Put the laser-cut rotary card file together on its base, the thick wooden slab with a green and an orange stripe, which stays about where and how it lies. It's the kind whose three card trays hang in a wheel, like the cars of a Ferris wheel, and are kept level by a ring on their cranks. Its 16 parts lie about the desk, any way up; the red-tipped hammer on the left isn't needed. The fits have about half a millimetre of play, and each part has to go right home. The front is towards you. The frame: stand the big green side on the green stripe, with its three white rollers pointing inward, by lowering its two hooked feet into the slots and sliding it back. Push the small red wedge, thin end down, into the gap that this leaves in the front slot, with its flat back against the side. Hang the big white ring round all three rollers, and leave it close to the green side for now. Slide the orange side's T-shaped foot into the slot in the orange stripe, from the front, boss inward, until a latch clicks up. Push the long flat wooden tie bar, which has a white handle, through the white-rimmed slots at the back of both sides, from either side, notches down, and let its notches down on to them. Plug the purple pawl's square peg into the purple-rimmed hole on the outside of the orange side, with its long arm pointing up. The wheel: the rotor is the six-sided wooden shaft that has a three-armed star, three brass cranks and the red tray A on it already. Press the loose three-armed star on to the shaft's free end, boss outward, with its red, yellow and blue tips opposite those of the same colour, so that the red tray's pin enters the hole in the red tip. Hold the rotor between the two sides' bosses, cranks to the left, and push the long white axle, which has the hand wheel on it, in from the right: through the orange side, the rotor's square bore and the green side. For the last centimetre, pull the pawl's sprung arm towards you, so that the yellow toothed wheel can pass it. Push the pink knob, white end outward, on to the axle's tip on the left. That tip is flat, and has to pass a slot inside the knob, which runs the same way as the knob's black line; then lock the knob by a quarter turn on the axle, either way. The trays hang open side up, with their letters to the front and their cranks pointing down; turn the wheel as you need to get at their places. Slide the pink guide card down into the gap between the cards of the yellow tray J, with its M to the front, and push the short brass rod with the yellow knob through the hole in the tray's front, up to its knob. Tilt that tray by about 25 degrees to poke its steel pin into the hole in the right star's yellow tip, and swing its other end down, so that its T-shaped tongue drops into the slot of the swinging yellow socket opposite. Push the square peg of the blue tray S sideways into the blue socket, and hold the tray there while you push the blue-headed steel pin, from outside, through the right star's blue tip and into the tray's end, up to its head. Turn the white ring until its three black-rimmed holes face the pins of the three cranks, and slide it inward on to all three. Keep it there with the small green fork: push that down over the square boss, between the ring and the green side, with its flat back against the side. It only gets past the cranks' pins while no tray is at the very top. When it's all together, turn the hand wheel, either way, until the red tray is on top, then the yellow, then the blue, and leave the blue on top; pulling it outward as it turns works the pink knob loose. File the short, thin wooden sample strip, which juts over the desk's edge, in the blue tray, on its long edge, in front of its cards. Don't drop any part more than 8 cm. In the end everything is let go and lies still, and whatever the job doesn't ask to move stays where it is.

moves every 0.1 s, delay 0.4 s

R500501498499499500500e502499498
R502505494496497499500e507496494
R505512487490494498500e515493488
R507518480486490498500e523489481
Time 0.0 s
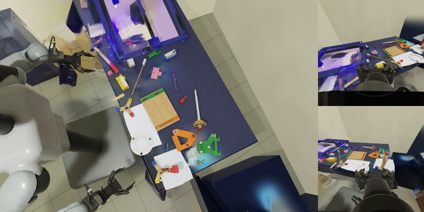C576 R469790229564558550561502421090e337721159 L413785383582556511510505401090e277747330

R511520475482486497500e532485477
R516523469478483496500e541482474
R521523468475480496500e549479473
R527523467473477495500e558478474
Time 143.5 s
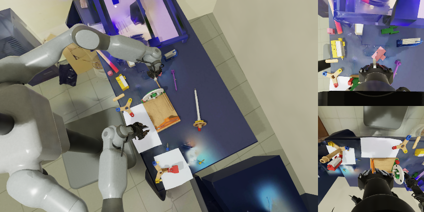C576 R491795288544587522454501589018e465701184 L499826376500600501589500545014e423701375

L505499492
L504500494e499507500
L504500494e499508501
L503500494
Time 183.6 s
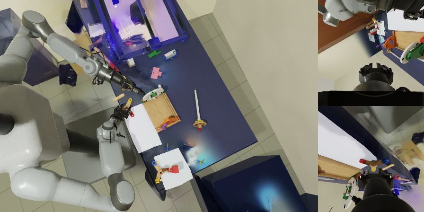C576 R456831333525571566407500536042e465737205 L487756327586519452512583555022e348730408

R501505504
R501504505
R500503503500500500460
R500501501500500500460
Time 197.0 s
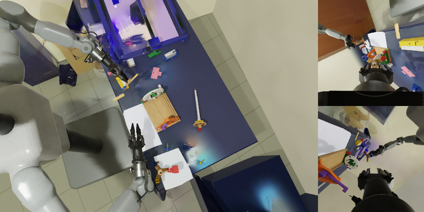C576 R475771291489496599441420490036e441718159 L461785355570539440507580560036e329715410

R517499468491503489500
R518497471493504490500
R517497471493504489500
R516499468491503488500
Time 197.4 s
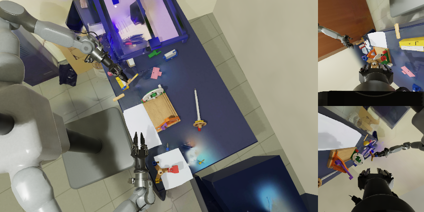C576 R479772280492509599430429501036e434711153 L461785355570539440507580560036e329715410

R516497471493503490500
R517497470493504490500
R518499467491504488500
R517497471493504490500
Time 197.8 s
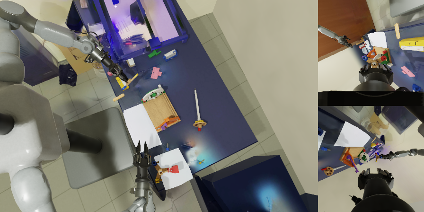C576 R485772267499523597419443512036e426705148 L461785355570539440507580560036e329715410

R516496471493503490500
R516498468491503489500
R517496471493504490500
R516498471493503489500
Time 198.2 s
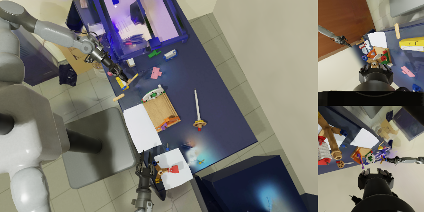C576 R491772255507532594412457521036e419700145 L461785355570539440507580560036e329715410

R516501468492503488500
R516499471493504490500
R515507471493504491500
R515514471493503490500
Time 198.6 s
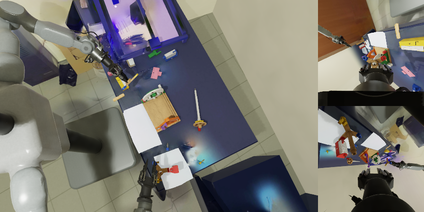C576 R496773245514540591408470527036e413698143 L461785355570539440507580560036e329715410

R514518471493503491500
R509526479495502495500
R506533487497502497500
R504539490497501498500
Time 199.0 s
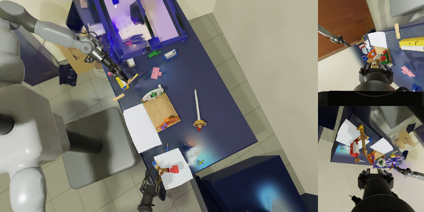C576 R501775234523546585406488532036e409696142 L461785355570539440507580560036e329715410

R501525494
R501525496
R503531498
R501539498499501500500
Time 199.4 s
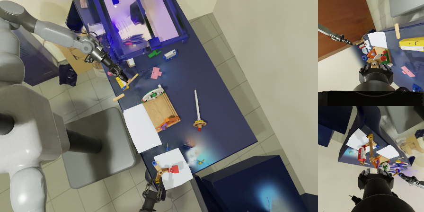C576 R505785227529549582406498535036e411696142 L461785355570539440507580560036e329715410

R500528499
R499523499
R502520498
R501520498
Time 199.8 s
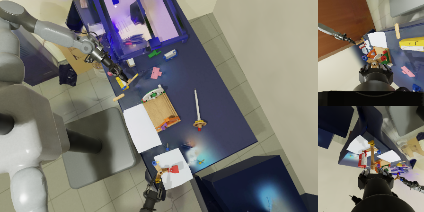C576 R505796226530550581406499535036e416699144 L461785355570539440507580560036e329715410

R501516498
R501513498
R502511499
R502509499
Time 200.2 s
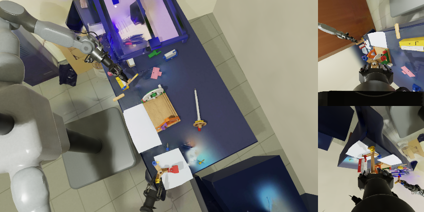C576 R505805225530550581406500535036e421701146 L461785355570539440507580560036e329715410

R502508499
R502507498
R502507499
R502507499
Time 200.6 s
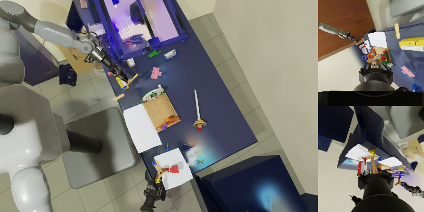C576 R505810225530550581406500535036e424703147 L461785355570539440507580560036e329715410

R501504499
R501502498
R502500498
R502500498
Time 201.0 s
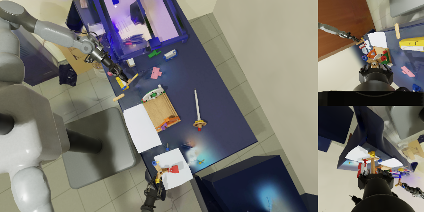C576 R505812225530550581406499535036e425704148 L461785355570539440507580560036e329715410

R502500499
R502500499
R502500499
hold
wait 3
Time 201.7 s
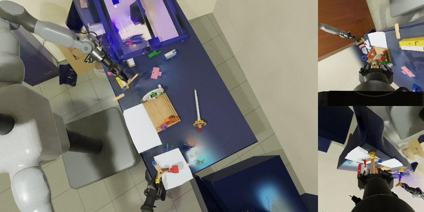C576 R505813225530550581407499535036e426705148 L461785355570539440507580560036e329715410

R503504507
R505508512
R504508514500499499500
R503507511
R500505506
R500505505
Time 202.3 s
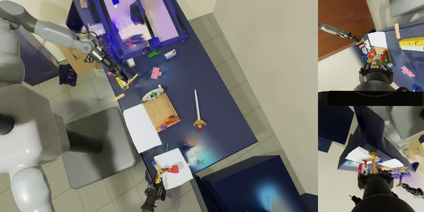C576 R506814226531551581407500536036e427705148 L461785355570539440507580560036e329715410

R500505505
R501504506
R500504506
R501505505
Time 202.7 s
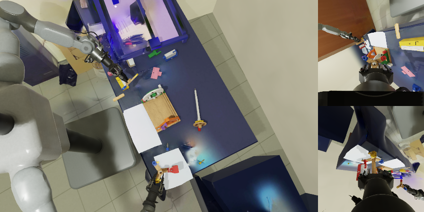C576 R508816230531550581407500536036e430707150 L461785355570539440507580560036e329715410

R500505505
R500503503499500500464
R499502501499500500464
R498500501500499500475
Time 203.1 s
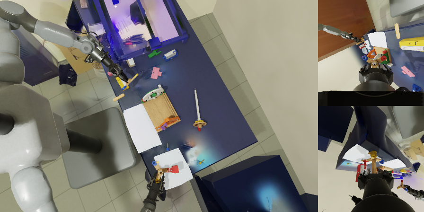C576 R509817232531550581407501536036e431708151 L461785355570539440507580560036e329715410

R499500500500499500480
R499500500500500500480
R500499500500500500480
hold
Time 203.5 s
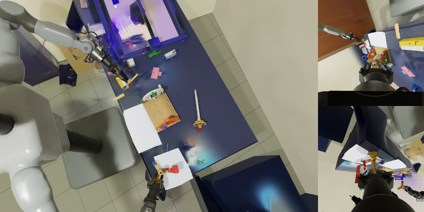C576 R509818233531551580407501536021e432709151 L461785355570539440507580560036e329715410

hold
hold
hold
hold
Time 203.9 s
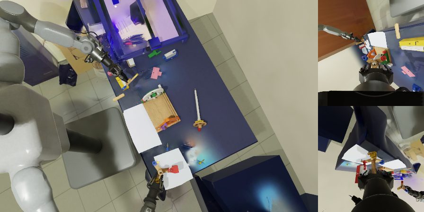C576 R509818233531551580407501535021e432709151 L461785355570539440507580560036e329715410

hold
R500488501 L502500487505506499490
R499477502499499500490 L505499474509512496490
R493475513495494500490 L508494466510514494490
R487481522491489500490 L507495467510514494490
R484486530490487500490 L507495467510515494490
R485489530490487500490 L508495467510515494490
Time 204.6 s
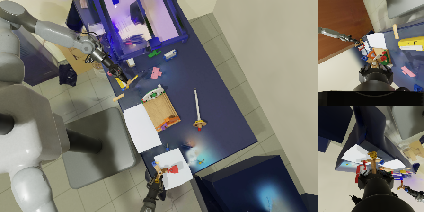C576 R508816233530552580406500535021e430708151 L461786353567542438511576564036e330716410

R484491530490486500490 L508495468510515494490
R484492531489486500490 L507495467510515494490
R483493533489486500490 L506496467510515494490
R483492534490486500490 L506496466509515494490
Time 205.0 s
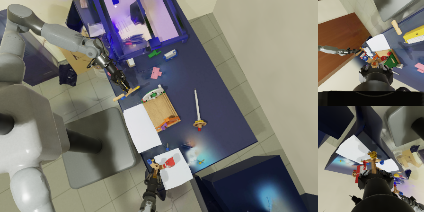C576 R502812239517564575402502521021e428705149 L464785340556547432530564570036e338722410

R482493533490486501490 L506497467510514495490
R482494533490486501490 L506497467510514495490
R482494533489485501490 L506496467510515494490
R481494533489485501490 L506497467510515494490
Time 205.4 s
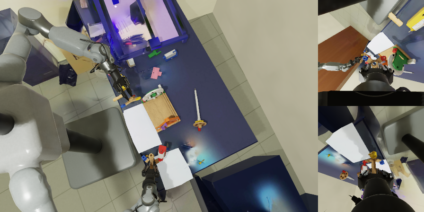C576 R494811249503577564400502502021e432706151 L466784327546554429551550571036e348727409

R482494534490485500490 L507498468510515495490
R481496532489485501490 L506498468510515495490e543490494
R481497529489486501490 L506497472510513495490e541484495
R485496527492488500490 L505498477509511496490
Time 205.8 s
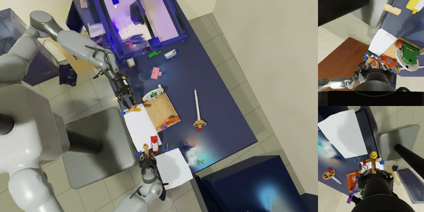C576 R487811258490587549401498483021e442707158 L468783314535562430568535565036e361729408

R488497521494491500490 L504499481507510497490
R492499513496494501490 L503500489504506498490
R497500506498497500490e509490511 L503501492503504498490e515483499
Re504489505 L501502491503504499490e517479499
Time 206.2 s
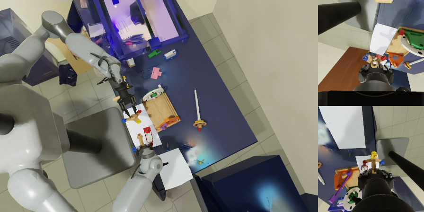C576 R480809269481593532406493466021e454707169 L471782302527569433582521554036e376727406

L502500490504505498490
R499499502 L502500493503504498490
R498500502 L501500493502503499490
L501501494502503499490e513483498
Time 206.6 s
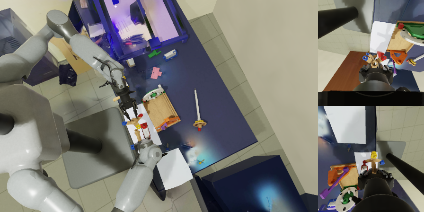C576 R478809272479594526409491460021e459705176 L472782296523573435587515547036e384722404

Re502491502 L501500493502503499490e514478497
Re502489502 L502500496503503499490
L502501496502502499490
L501501498
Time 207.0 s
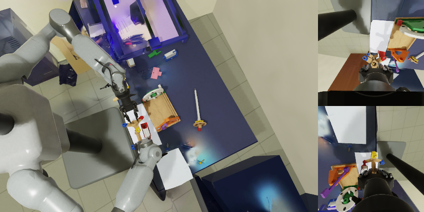C576 R478809273479594526409491460021e459704176 L472782294521574436589512543036e388719403

Le504493499
Le504493499
hold
L500501498
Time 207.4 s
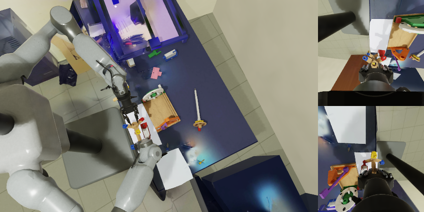C576 R478809273479594526409491460021e460702177 L473781292520576438591509541036e392713402

hold
hold
hold
hold
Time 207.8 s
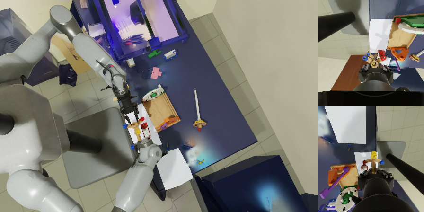C576 R478809273479594526409491460021e460702177 L473782292521576438591509541036e393712402

hold
hold
L501504496
L502510492
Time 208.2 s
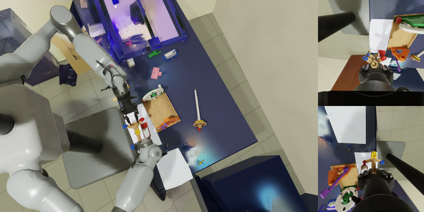C576 R478809273479594526409491460021e460701177 L473782292520576438591509541036e393712402

L500513491
L500512493e510494495
L501509494e510489496
L501506497
L500504499
L501503499
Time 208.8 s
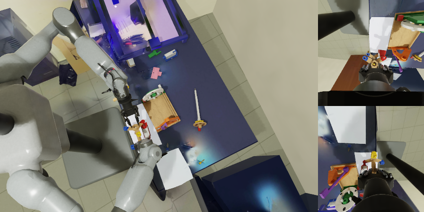C576 R478809273479594526409491460021e460701177 L473785289520575438591509541036e395713400

L501503499e505491498
L500503498e506489497
L501501498
L500502498
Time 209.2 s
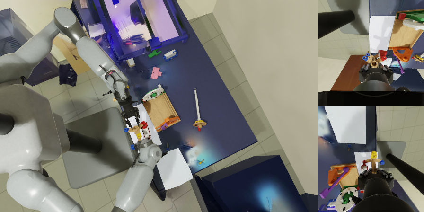C576 R478809273479594526409491460021e460701177 L474787288520576438591509541036e398710399

L500502499
L501502499
L501502498e505492497
L501502498e506491497
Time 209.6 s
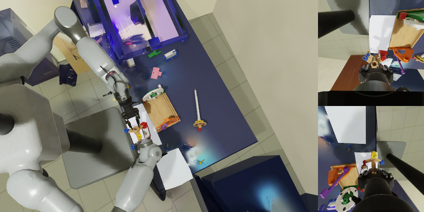C576 R478809273479594526409491460021e460701177 L474788287520576438591509541036e399708398

L501502499
hold
hold
hold
hold
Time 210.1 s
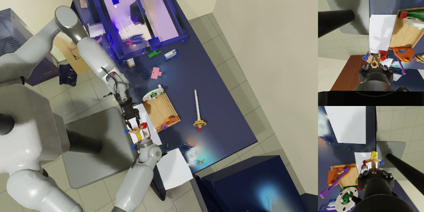C576 R478809273479594526409491460021e460701177 L474789286520576438591509541036e401706398

L501502498
L501504497
L501504496
L501504496
L500503498e505496497
L500502499e504496498
R499498502
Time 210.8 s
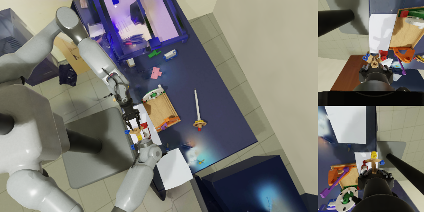C576 R478809273479594526409491460021e460701177 L474790285520576438591509541036e402706397

R499498502
R499498502
R499498502
R499498502
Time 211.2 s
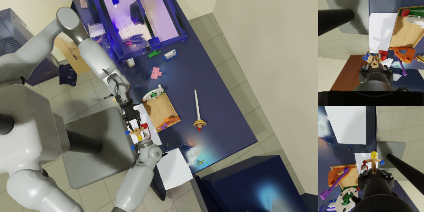C576 R478809272480595525409491460021e460701177 L475791285521576438591509541036e403706396

R499498501
R499498501
R499498502
R499499502
R499499502
R499499502
R499499501 L500501500500501500509
R499499501 L500500500
R499499501 L500500500500500500514
L500500499500500500511
L500501500501500500507
L498501499
L498501499
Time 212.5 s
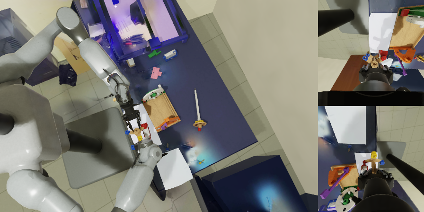C576 R478809273479594526409491460021e460701177 L475790285520575437591509540039e403706396

L498501499
L498501499
L494486511
L490470524
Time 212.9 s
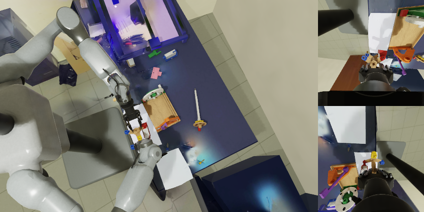C576 R478809273479594526409491460021e460701177 L475791285521576438591508541046e402705397

R502501498 L496475521
R502502498 L500490507
R502502498 L498499499
R501502498
R500502498
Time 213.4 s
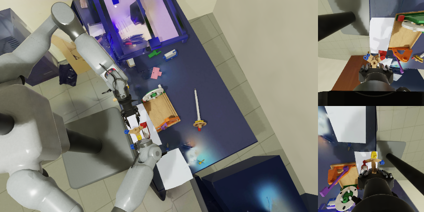C576 R477808273479594526409491459021e460701177 L473783291521576438591508541046e398702399

hold
hold
hold
hold
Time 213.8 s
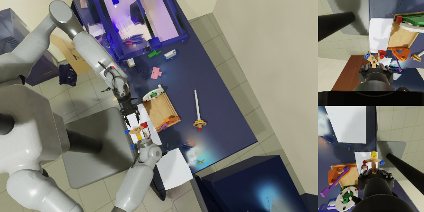C576 R478809273479594526409491460021e459702176 L473783291520576438591509540046e397701400

R505496498502508503490
R509492497503515506490
R513490496504518507490
R512489497504517508490
R512489496504517508490
R513489496504518507490 Le502492499
R512490497504518507490e491495489 Le502491499
R510490497504517507490e492494490
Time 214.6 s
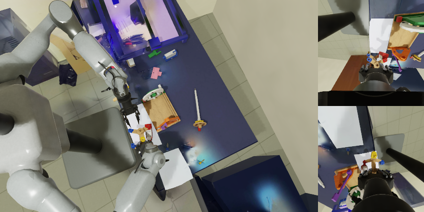C576 R481806272477591534404484477021e457702173 L473783291520576438591509540046e397701400

R511490496503517507490
R510490498503517507490
R508491500503517507490
R505492501503517508490
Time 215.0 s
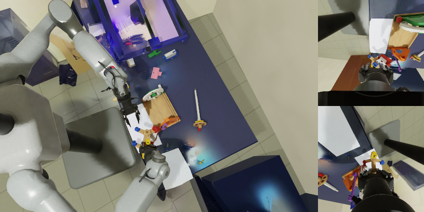C576 R485802271477586545403474501021e453703168 L473783291520576438591509541046e398699400

R503493503504517508490
R501493504504517508490e492494492 Le502493499
R497495505503517508490e493492493 Le502492499
R497495506502516508490
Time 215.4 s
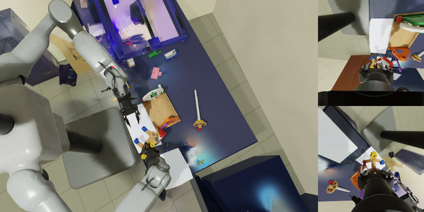C576 R489799271481582553410464523021e450702165 L473783291520576438591509540046e398699400

R494495509502516508490
R493496510502516508490
R488497513502516509490 L497504502499492501493
R488498515502516509490 L494508503498485502493
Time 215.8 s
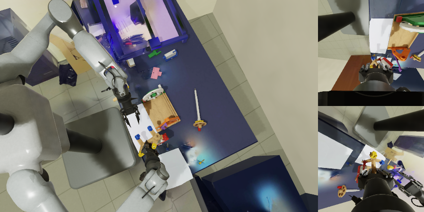C576 R490797272486578561423453543021e446702161 L473783291520576438591509540046e398697400

R485499517502515509490e498495498 L488510502498484503495
R485500517502515509490e499494499 L489508500498484502500
R483500517502515508490 L489507500498483502500
R482500519502516508490 L488509500498483502500e492511504
